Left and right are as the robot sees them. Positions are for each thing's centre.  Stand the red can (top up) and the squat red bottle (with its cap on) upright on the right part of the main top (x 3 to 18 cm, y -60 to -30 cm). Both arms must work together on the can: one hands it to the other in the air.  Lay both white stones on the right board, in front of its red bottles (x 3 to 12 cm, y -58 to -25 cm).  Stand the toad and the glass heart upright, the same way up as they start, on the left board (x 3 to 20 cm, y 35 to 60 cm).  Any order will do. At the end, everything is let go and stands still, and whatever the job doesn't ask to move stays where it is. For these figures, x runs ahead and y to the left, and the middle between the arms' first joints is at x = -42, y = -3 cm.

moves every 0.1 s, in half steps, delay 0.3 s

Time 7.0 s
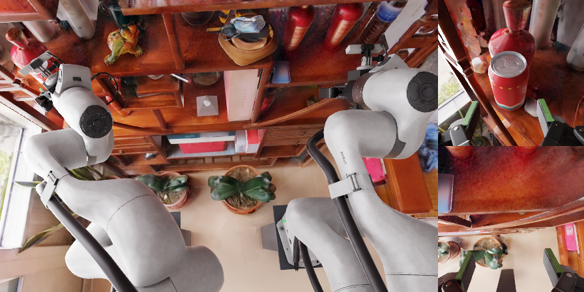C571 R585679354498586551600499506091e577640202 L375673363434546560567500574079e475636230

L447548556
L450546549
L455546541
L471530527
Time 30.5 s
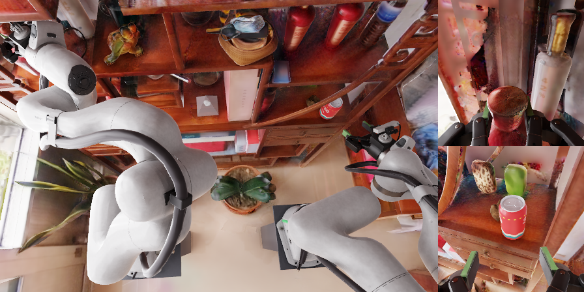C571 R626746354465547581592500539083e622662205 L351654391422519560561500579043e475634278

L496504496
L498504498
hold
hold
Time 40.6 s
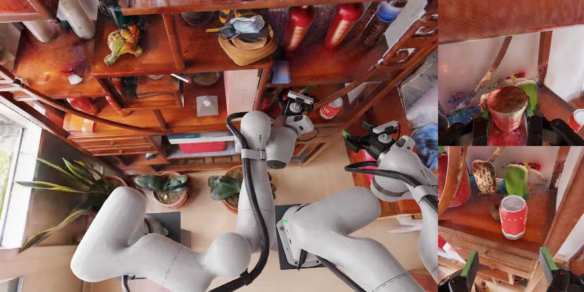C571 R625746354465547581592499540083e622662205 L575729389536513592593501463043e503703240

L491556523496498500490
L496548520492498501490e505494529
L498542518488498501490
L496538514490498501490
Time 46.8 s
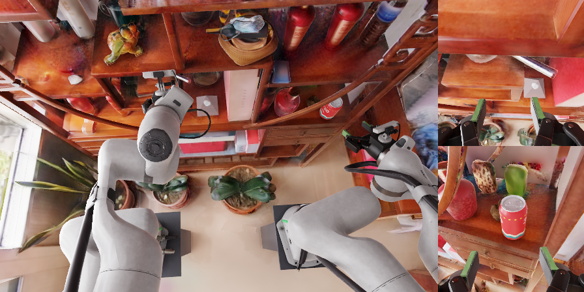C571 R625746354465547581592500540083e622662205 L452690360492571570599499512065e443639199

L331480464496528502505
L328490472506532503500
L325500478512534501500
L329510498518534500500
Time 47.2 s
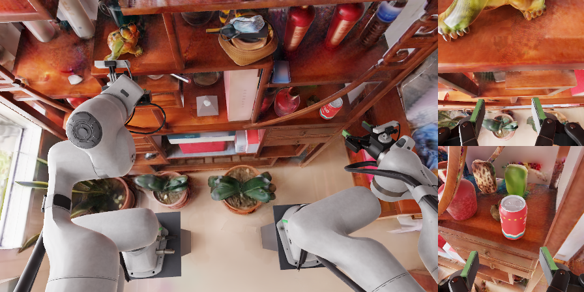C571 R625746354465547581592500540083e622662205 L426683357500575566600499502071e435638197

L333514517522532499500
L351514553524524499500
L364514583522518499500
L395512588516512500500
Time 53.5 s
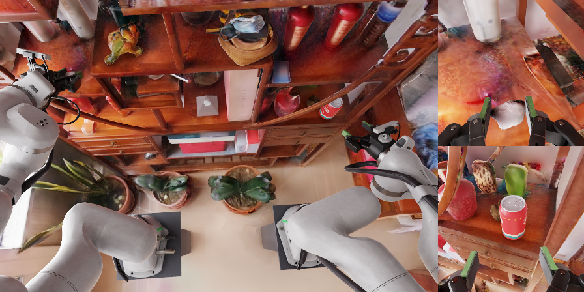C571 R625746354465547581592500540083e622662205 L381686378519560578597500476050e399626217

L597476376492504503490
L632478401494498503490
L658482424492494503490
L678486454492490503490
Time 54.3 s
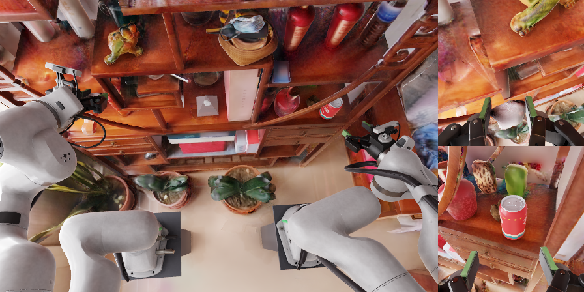C571 R625746354465547581592500540083e622662205 L414679354516571569597501476050e423641194

L689500522509488495490
L690502524509490493490
L690500524509490493490
L694498527509494493490
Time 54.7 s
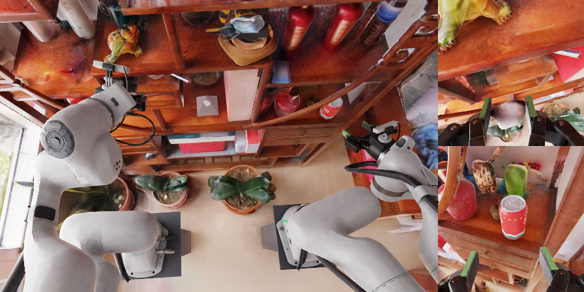C571 R625746354465547581592500540083e622662205 L442678354509572569599502484050e428643192

L698496527509496493490
L698494529509498491490
L696494531507498491490
L696494533507498491490
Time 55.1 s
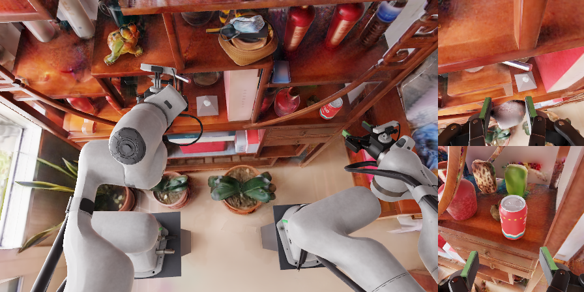C571 R625746354465547581592500540083e622662205 L469679354505569572599503489050e435641195

L698494533505500491490
L699492533505502491490
L701490533505502491490
L702488531505504493490
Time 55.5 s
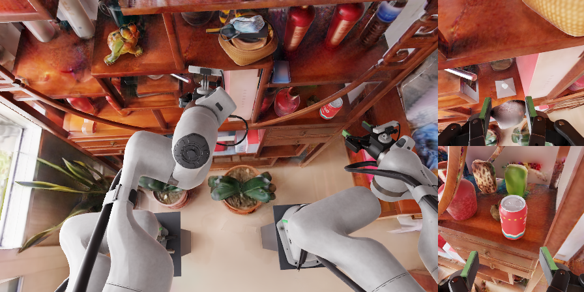C571 R625746354465547581592500540083e622662205 L497680355504566575600504492050e446638200

L702488530505504493490
L699486533503504494490
L699482535503504494490
L693472555503508494490
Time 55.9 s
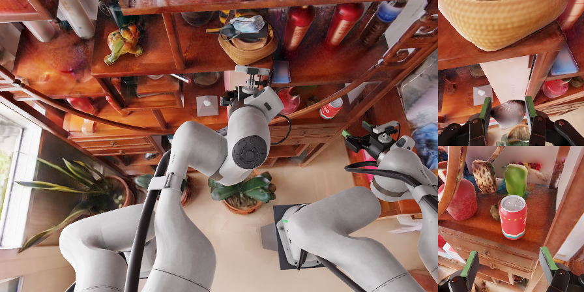C571 R625746354465547581592500540083e622662205 L525681357505564577600502491050e460638208

L689464572503510494490
L683456592503514494490
L681448604503516492490
L683448610503518492490
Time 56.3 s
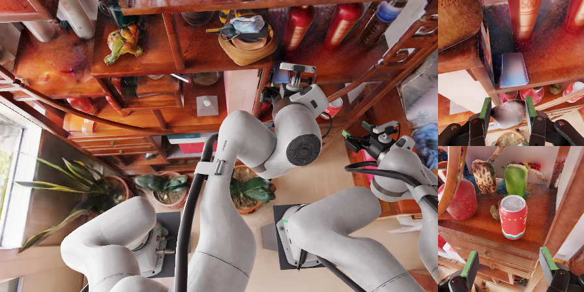C571 R625746354465547581592500540083e622662205 L552681362507561579599503489050e474642220

L684448612503518492490
L657488601503516494490
L630528592504514496490
L585552566504510498490
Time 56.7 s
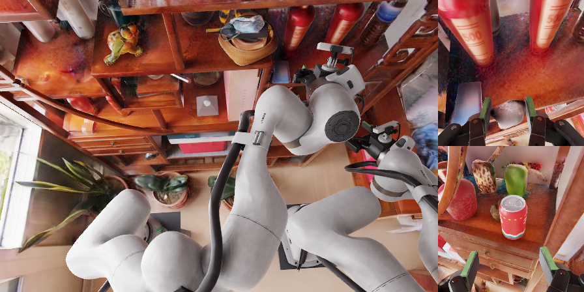C571 R625746354465547581592500540083e622662205 L576679377512560579599502483050e487646239

L555562545504508498490
L539544529504506496490
L536524520505506493490
L533508514505508491490
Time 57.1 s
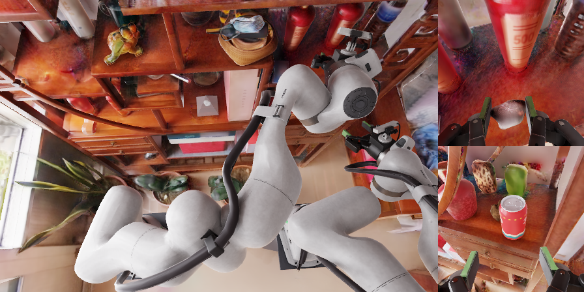C571 R625746354465547581592500540083e622662205 L587687389514561578598503480050e494653254

L531502510505508491490
L527498507503508490490
L526498505503506490490
L524496505503506492490
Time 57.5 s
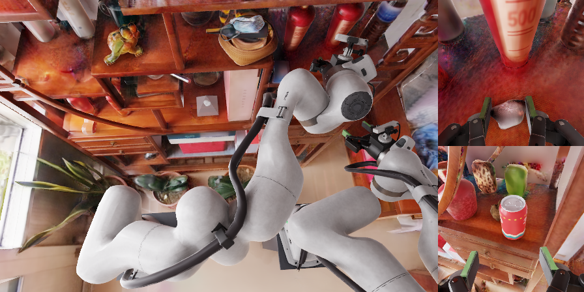C571 R625746354465547581592500540083e622662205 L588693391514560579598504480050e496657256

L524498503503506492490
L522496503503506492490
L522496503503506492490
L520498502501506494522
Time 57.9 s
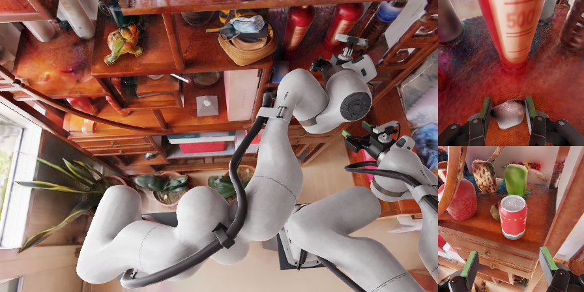C571 R625746354465547581592500540083e622662205 L589693391514560579598503480050e496657257

L514496502500504496522
L510496501500504498522
L508492503502504498515
L506488503502504500506
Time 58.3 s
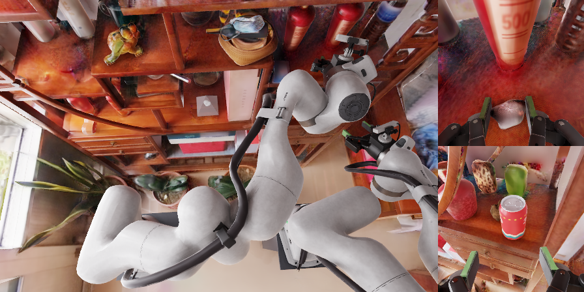C571 R625746354465547581592500540083e622662205 L591694391517559579598501479056e497658257

L502488502
L500490502
L498492500
L498496500
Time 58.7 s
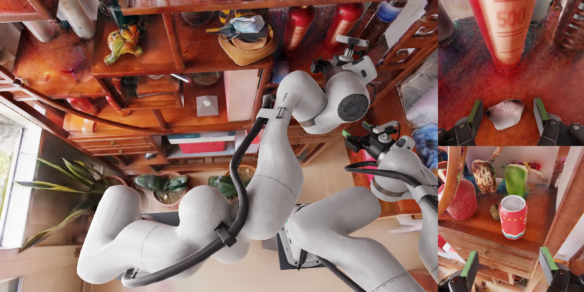C571 R625746354465547581592500540083e622662205 L592694391518559579597500478072e497658257

L498496498
L496498498
L496498498
L496498498
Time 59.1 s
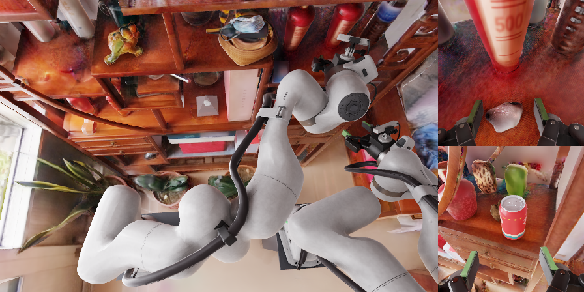C571 R625746354465547581592500540083e622662205 L592693392518558579597501477072e497658258

L496498498
L496500498
hold
L496502498
L496502498
L496502498
L496502498
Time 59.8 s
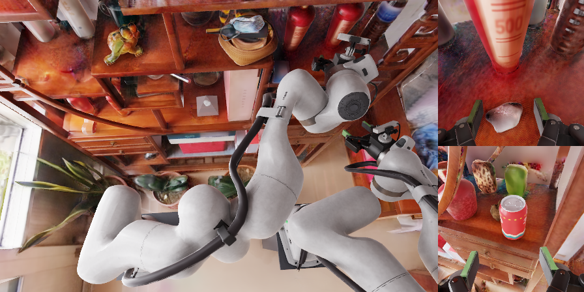C571 R625746354465547581592500540083e622662205 L592693392518559579597500477072e497658258

L496502498
L496502498
hold
hold
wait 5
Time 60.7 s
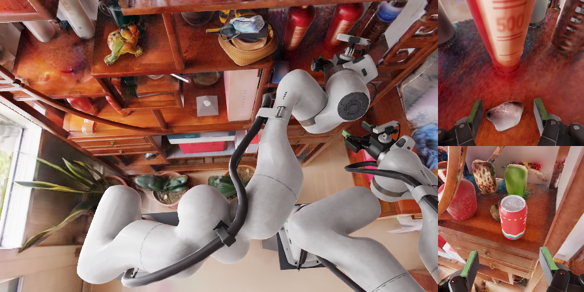C571 R625746354465547581592500540083e622662205 L592693391518559579597500477072e497658257

L492494481
L485486460
L485476424
L486470396
L457466386
L425466387
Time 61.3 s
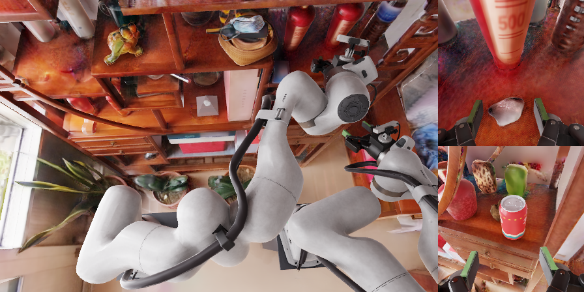C571 R625746354465547581592500540083e622662205 L591691387518559579597501477072e495656252

L374468405500498498500
L338470421
L316476438502502496500
L307482445502504496500
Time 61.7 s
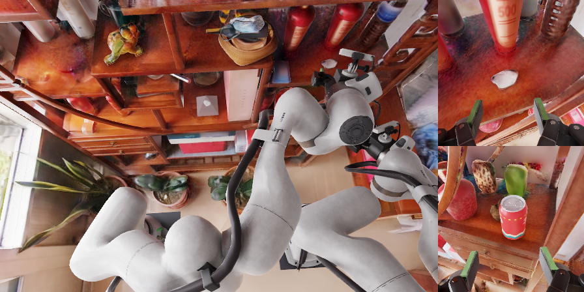C571 R625746354465547581592500540083e622662205 L584685371518558579597501477072e489650237

L308484452504506496500
L314482454506508497500
L320474459506510497500
L323466463508510497500
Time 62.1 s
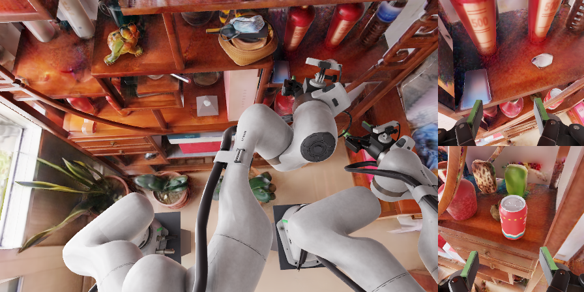C571 R625746354465547581592500540083e622662205 L556680363518557580597501478072e473640221

L324456472511512495505
L325450478511512495505
L326446486513512493506
L326440490513512493500
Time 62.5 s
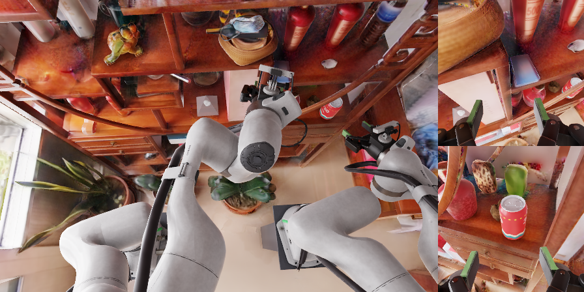C571 R625746354465547581592500540083e622662205 L528677358521556580597501474073e454633211

L326434492515512492505
L324428492515512492500
L324424494515514492505
L323420496517516492500
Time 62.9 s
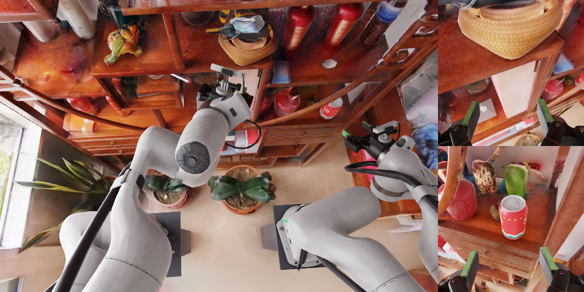C571 R625746354465547581592500540083e622662205 L501674358526555579595501468080e433629207

L323420498517518490505
L323422500517520490500
L323426496515522490505
L324426494517524490500e388592455
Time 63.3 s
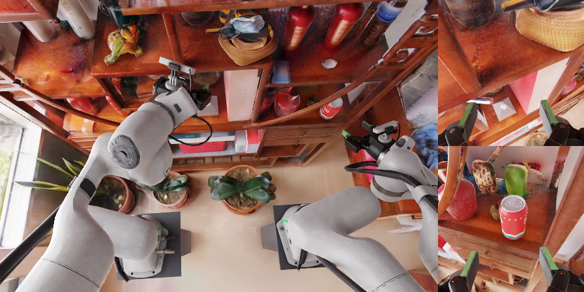C571 R625746354465547581592500540083e622662205 L474668360532552579592501462086e413632204

L321430499519526488500
L318432505522528486500
L329448531520536484500
L341466554520542484500
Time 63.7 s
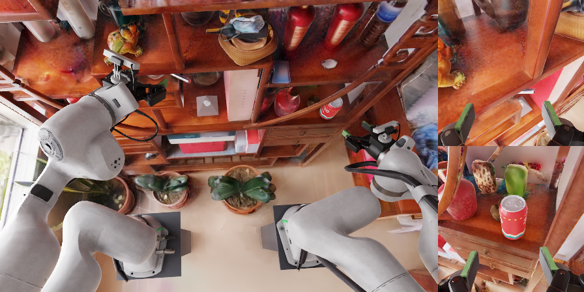C571 R625746354465547581592500540083e622662205 L446664362542548577588501452091e395640201

L376478560518538486500
L404484561514530487500
L439478543509518493500
L457472527506508497500
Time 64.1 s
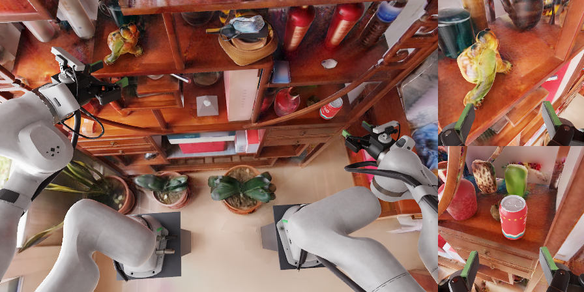C571 R625746354465547581592500540083e622662205 L423664366559539571577500436091e380648204

L466468516
L467470510
L467472508
L469472506
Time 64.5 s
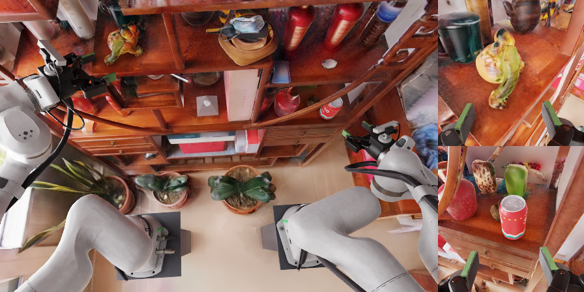C571 R625746354465547581592500540083e622662205 L419664371566535566571500429091e370651211

L473476505
L481484504
L490494501
hold
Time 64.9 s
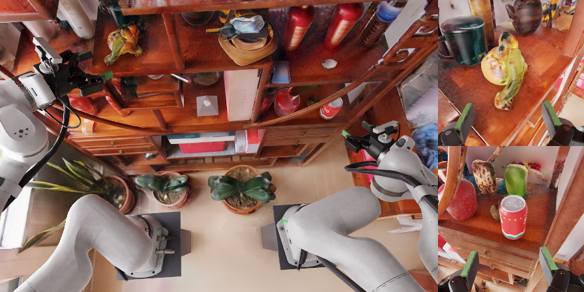C571 R625746354465547581592500540083e622662205 L417662371566534567571501430091e370650211

hold
L504500498
L504500498
L504498498
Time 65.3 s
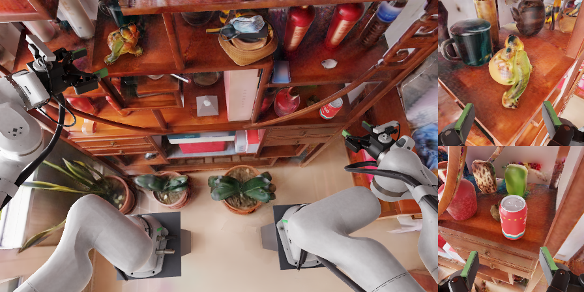C571 R625746354465547581592500540083e622662205 L415661372565534568572501430091e370651211

L504498498
L504498498
L504498498
L504498498
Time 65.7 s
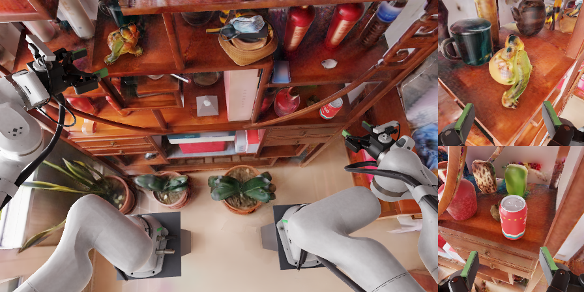C571 R625746354465547581592500540083e622662205 L415661372565534568572500431091e370651211

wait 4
L513500514500496500500
L523500529500494500500
L537502547500494500500
L547504560500494500500
L550508570498494502500
L547512578498494502500
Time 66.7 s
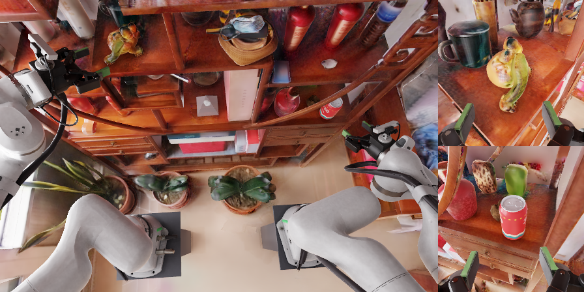C571 R625746354465547581592500540083e622662205 L418660373566533568572500431091e369650214

L542512571498494502500
L537512563498494502500
L519510546498494502500
L502508534498494502500
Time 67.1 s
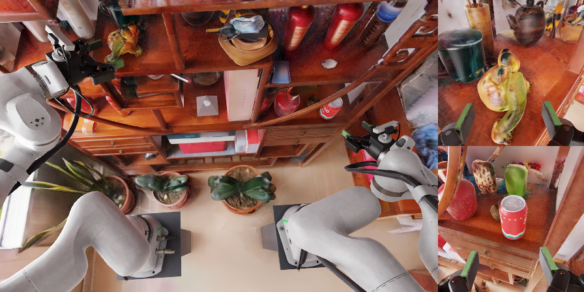C571 R625746354465547581592500540083e622662205 L428661381566533568572500430091e366646222

L489506525498494502500
L486504520
L486504518
L486504518
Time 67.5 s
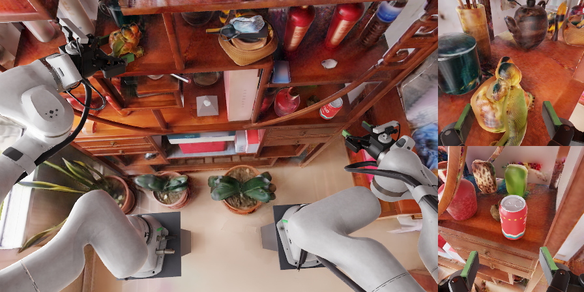C571 R625746354465547581592500540083e622662205 L432661384565534568572500431091e365643228

L488506517500496502460
L492504513500498502460
L495504509502498502460
L500502504502500502460
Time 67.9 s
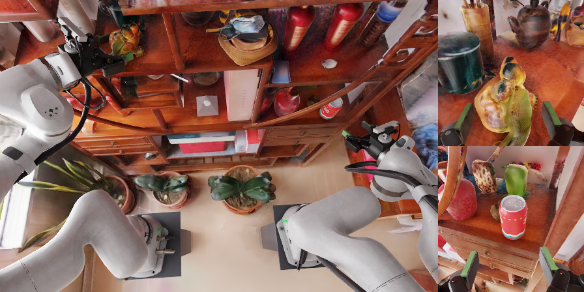C571 R625746354465547581592500540083e622662205 L430661385564534569573499432087e366642229

L500500502502500502460
L500500500502502502460
L500500500502502502460
hold
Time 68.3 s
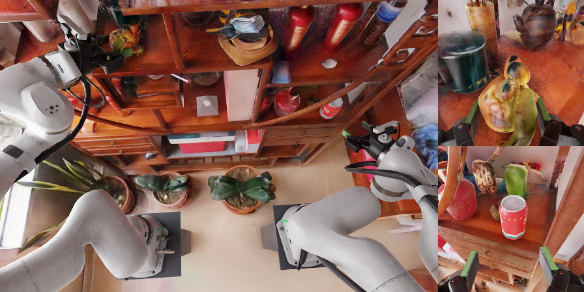C571 R625746354465547581592500540083e622662205 L430662387564534569574499433074e366641230

hold
hold
hold
L500486498
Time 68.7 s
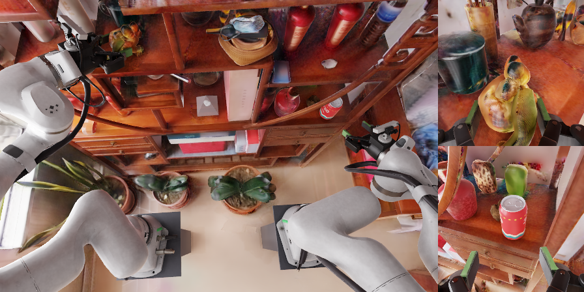C571 R625746354465547581592500540083e622662205 L430662387564534569574500432074e367641230

L500472498
L500472498
L500472496
L503472494
L503472492
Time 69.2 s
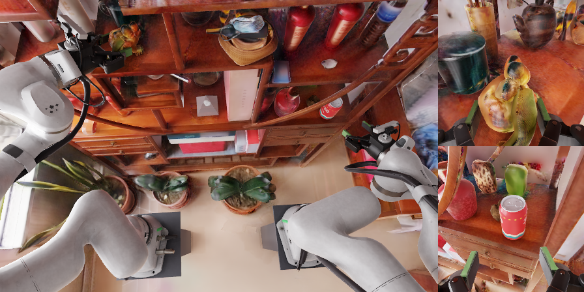C571 R625746354465547581592500540083e622662205 L430661387563535569574501432074e367641230

L505472491
L505474491
L503476490
L501484492
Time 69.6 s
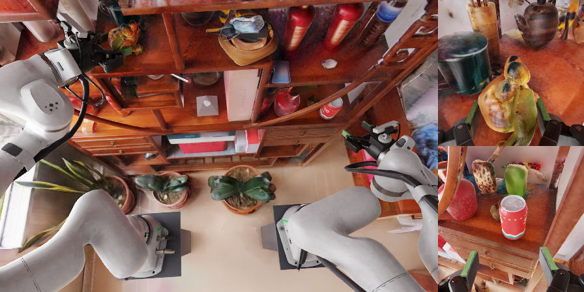C571 R625746354465547581592500540083e622662205 L429661388563535569574501432074e367640230

L499490492
L499496494
L501498494
hold
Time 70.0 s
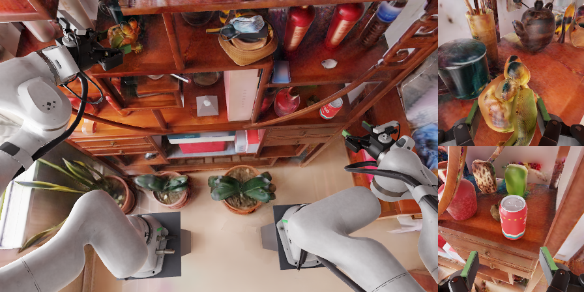C571 R625746354465547581592500540083e622662205 L430658387563535569573501432074e368640230

hold
L502504498
L502504498
L502504498
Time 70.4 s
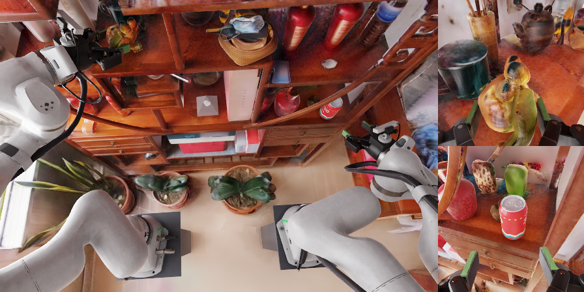C571 R625746354465547581592500540083e622662205 L430657387564534569573500432074e368640229

L502504498
hold
hold
hold
hold
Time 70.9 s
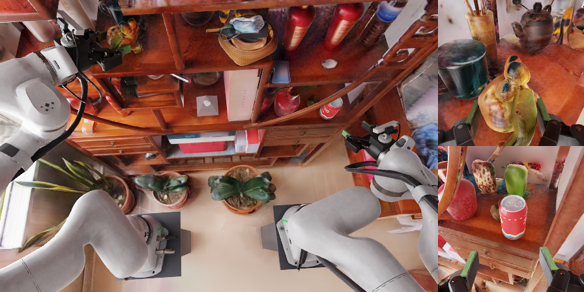C571 R625746354465547581592500540083e622662205 L430658386564534569573500432074e368640229

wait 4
L475498505502494498490
L455496507504488496490
L420494509509480493490
L398494508511476491490
L384494507511474491490
L380494506513472493490
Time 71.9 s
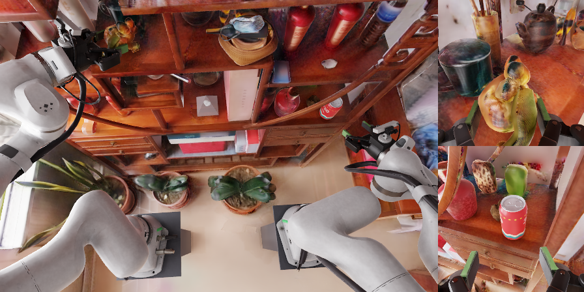C571 R625746354465547581592500540083e622662205 L425657387561533572576500435074e367641227

L380498510510472497490
L382504514508472499490
L395514516504476502490
L407522519502478504490
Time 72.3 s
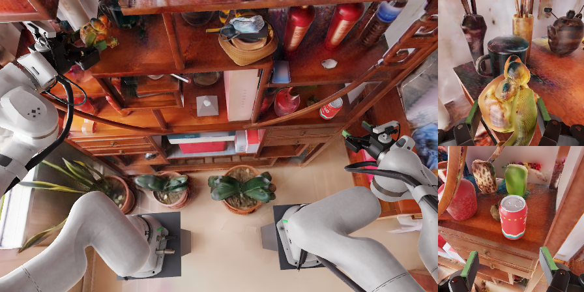C571 R625746354465547581592500540083e622662205 L407656388551526582585498448074e367644223

L421530523497480506490
L428536528495480507490
L436552533493480509490
L442566535491478511490
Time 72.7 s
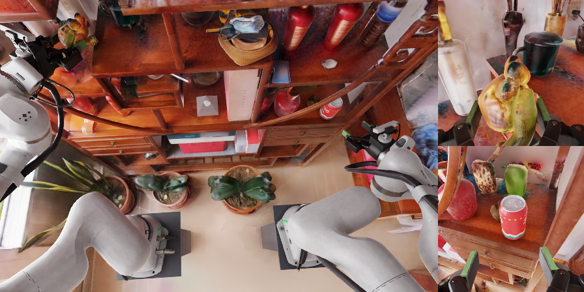C571 R625746354465547581592500540083e622662205 L393659389541525588591497459074e368645221

L457594541486478513490
L477618544484478512490
L496620548489486511490
L508612549493492509490
